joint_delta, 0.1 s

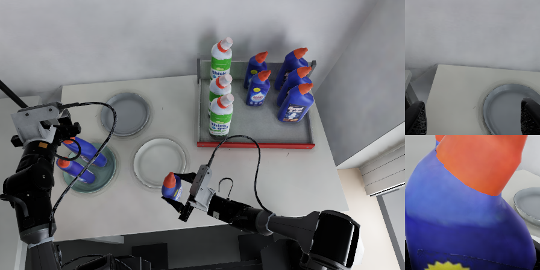R joints 61 97 -33 0 -47 1, 202 85 164, 45 87 -21, 89 -46 -1, 68. L joints 15 63 -65 -19 31 16, 354 353 346, 87 14 -47, 16 -99 0, 65. Camera 18 12 974, 39 -3 -92, -8 -100 0

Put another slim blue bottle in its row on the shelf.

R466474537518501488476 L500500500500500500501
